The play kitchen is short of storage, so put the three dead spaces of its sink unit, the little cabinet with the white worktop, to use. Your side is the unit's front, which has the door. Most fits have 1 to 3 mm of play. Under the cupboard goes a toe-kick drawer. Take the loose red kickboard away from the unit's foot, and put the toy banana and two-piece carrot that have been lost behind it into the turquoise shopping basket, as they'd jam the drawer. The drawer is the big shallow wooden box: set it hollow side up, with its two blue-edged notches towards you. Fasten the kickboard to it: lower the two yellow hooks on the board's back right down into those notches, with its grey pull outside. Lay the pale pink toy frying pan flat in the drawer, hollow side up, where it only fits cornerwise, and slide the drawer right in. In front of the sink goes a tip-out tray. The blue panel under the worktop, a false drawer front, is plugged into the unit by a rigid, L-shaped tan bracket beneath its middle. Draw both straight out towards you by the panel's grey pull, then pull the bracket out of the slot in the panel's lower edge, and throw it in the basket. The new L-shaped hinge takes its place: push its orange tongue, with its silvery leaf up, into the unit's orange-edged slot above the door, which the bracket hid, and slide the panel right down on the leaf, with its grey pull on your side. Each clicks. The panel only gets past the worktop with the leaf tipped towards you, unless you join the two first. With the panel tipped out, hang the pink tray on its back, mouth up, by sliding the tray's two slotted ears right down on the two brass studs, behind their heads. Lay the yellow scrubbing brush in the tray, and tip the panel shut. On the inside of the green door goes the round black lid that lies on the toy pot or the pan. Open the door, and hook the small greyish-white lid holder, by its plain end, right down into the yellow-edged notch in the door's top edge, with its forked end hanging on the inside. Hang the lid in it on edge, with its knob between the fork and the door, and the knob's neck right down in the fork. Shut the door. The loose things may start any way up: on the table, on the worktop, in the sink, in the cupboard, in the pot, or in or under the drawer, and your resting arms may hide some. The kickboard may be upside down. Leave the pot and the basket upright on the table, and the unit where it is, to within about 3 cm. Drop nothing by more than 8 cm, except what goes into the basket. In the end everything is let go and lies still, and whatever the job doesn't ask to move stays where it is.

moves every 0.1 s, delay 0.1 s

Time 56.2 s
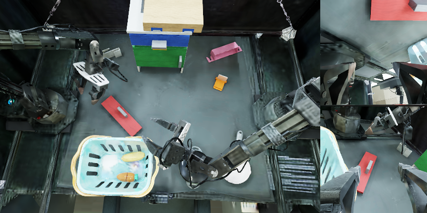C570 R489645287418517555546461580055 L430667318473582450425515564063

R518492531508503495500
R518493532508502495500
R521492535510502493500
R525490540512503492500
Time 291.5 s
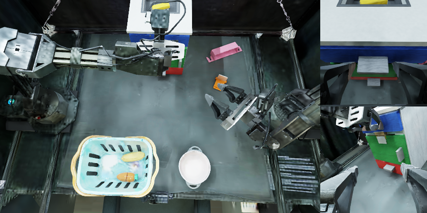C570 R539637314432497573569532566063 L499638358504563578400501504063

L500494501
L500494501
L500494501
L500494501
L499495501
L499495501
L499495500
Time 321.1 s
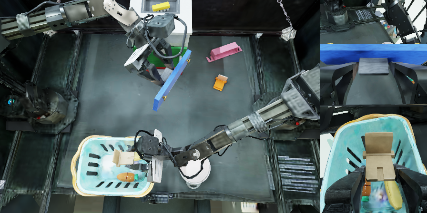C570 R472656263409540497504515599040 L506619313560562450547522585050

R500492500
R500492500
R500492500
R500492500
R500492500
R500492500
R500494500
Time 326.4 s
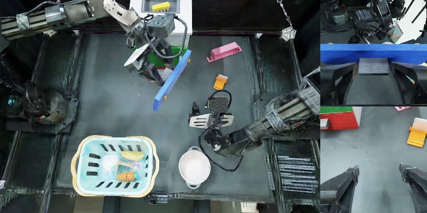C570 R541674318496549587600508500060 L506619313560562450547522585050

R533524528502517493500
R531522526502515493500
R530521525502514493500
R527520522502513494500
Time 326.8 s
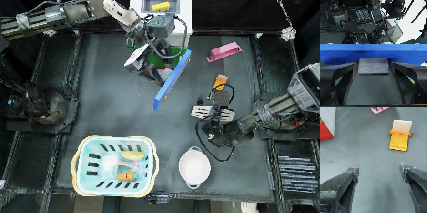C570 R549680326513549586598505482060 L506619313560562450547522585050

R525519521502512494500
R523517518502510494500
R518513512502506494500
R517512510502504494500
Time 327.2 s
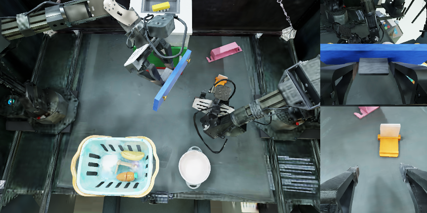C570 R554683332526548584595504468060 L506619313560562450547522585050

R516512509501504494500
R516511509501504494500
R515511509501504495500
R515510509501504495500
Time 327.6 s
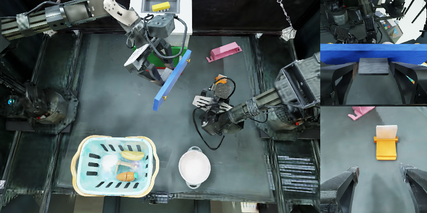C570 R556685335530548582593504464060 L506619313560562450547522585050

R515511509501504495500
R516511508501504494500
R514509506501503494500
R513507504501501495500
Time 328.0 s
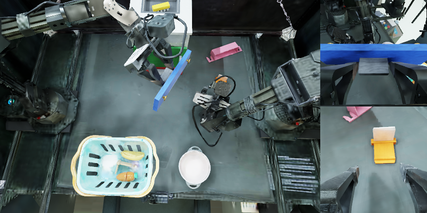C570 R558687337534548581592503460060 L506619313560562450547522585050

R512507503502500495500
R510506502502500495500
R510506502501500495500
R510506502501500495500
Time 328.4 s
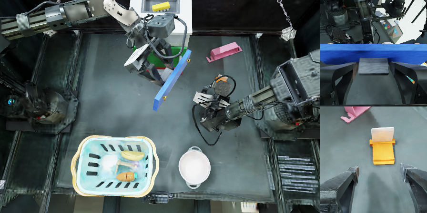C570 R558687337535548581591503459060 L506619313560562450547522585050

R510505502501500495500
R510505502501500495500
R510505502501500495500
R510505502501500495500
R511506502501500495500
R508505502501500496500
R505503501501500497500
R504502501
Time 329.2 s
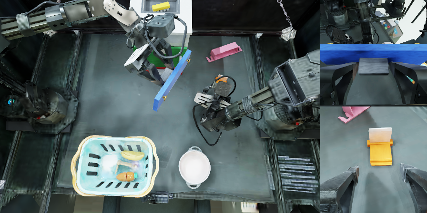C570 R560688337536547581591501459060 L506619313560562450547522585050

R504502501
R504502501
R504502501
R504501501
R504501501
R503502501
R503502501
R504501501
R504501501
R504501501
R503501501
R503501501
R503501501
R503502501
R506505507
R508508512502500498500
R507507511
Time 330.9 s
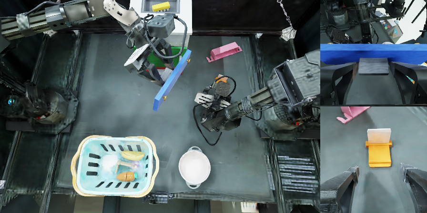C570 R561689339537545581591500459060 L506619313560562450547522585050

R506507510
R505506509
R505507509
R504505506
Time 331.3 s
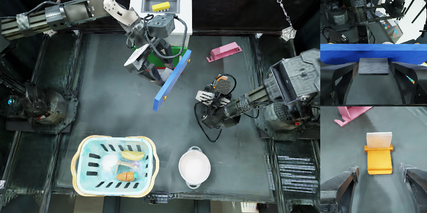C570 R563691342537544582591499459060 L506619313560562450547522585050

R504504506
R504505506
R505506507
R504506507
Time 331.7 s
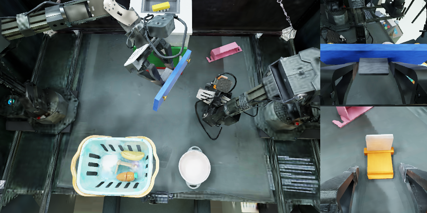C570 R564692344537544582591500459060 L506619313560562450547522585050

R504504505
R502502503
R502501501
R501501500
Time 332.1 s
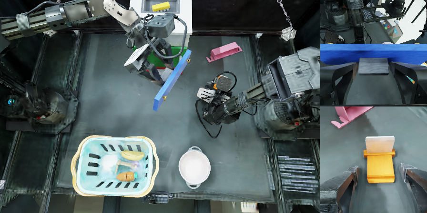C570 R564693346537544582591499459060 L506619313560562450547522585050

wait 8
R500500500500500500460 L507503497499500499490
R500500500501500500460 L514505492498499498490
R498488498500498501460 L513506492
R496475497500496501462 L508502493
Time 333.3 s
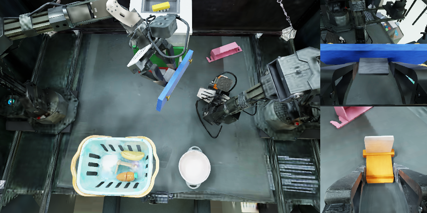C570 R565693346537544582591499459040 L508620313562561450546523586050

R486469490499489502462 L503502494
R478469483498483503462 L502501496
R473471478498478503490 L502501496
R472471477498477504490 L501501496
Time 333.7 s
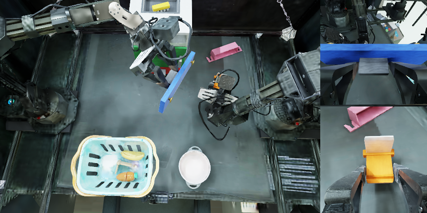C570 R561684342526546585596500471040 L509620312562561450546523586050

R471472477498476504490 L501500496
R471472477498476504490 L501500496
R471472477498476504490 L501500496
R470472476498476504490 L501500496
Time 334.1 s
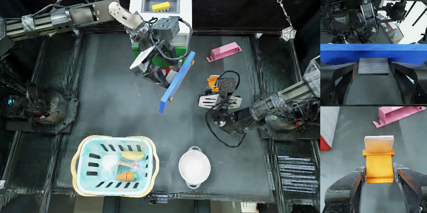C570 R552675335501548588600503497040 L509620312562561450546523586050

R469472475497476505490 L501500496
R470472475497477504490 L501500497
R470471475498477505490 L501501498
R469471474498476505490
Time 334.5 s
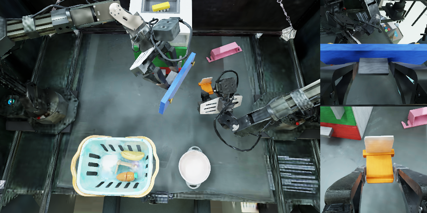C570 R543667328476551583597507524040 L509620312562560450547523585050

R468470474498476505490
R468469473498476505490
R478477481498484504490
R476475479498484505490
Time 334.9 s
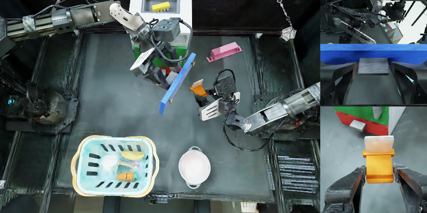C570 R535660321455552573588510547040 L509621311562560450547523585050

R471471476498480505490
R476475480498484505490
R476472480498484506490
R473469478498481506490
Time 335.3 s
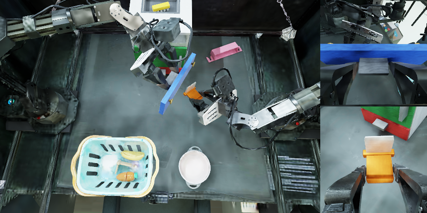C570 R529654315441552562577513562040 L509621311562560450547523585050

R470465476498479506490
R473466480498482506490
R477469484498485506490
R480473486498488505490
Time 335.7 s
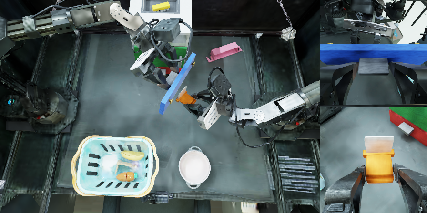C570 R521647309428551546561517577040 L509621311562560450547523585050

R482476488498490505490
R485478489499491504490
R487478491499493504490
R488480492499494504490
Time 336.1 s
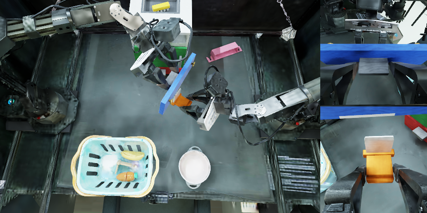C570 R517644305422551537552518583040 L509621311562560450547523585050

R489481494498495505490
R493485497499497504490
R496489499500498503490
R498491500
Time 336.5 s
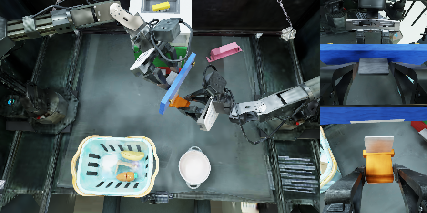C570 R516642304421551533549520585040 L509621311562560450547523585050

R498492499
R498493500
R497492500
R497491499
